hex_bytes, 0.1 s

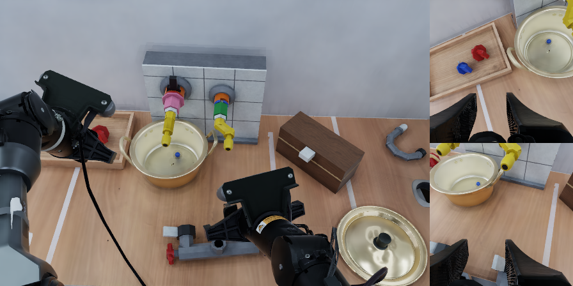R 44 584 342, -28 64 71, 95 6 32, 40. L -235 515 431, 0 84 55, 92 21 -33, 33. Camera 702, 0 77 64, 100 0 0

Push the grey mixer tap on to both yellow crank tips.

77B7AB8168B17497008E2800800800800800800A25
